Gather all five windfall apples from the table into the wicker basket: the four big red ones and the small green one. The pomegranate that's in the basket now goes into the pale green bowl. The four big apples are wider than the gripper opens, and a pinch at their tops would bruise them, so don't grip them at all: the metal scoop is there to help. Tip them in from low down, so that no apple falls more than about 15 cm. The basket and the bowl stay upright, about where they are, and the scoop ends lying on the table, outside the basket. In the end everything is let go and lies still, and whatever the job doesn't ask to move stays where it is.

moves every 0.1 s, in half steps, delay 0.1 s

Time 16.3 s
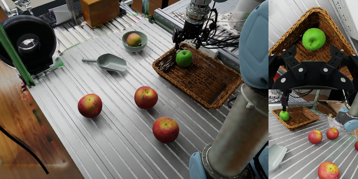C553 R552651426500600500400500500088

R372464498508570499491
R349496496508582497484
R352500497508582497492
R352502497506582496487
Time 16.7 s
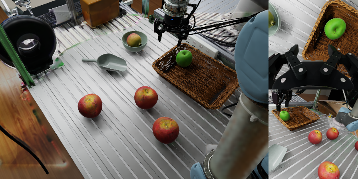C553 R530647426502600504409500541075

R352504497506582496493
R352504497504582494487
R352504497504582494492
R352504497504582494487
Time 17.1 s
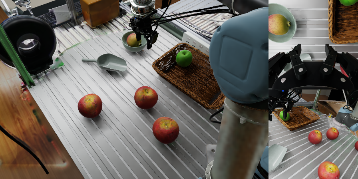C553 R503647425507600505442500581062

R351504495504582494493
R351506495501584492487
R351504495501582492493
R358520499499574492488
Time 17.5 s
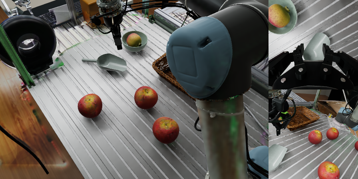C553 R472648425514599500498500600046

R364532501500566494495
R388558507498544496494
R406574510500526498500
R444568510500508498500
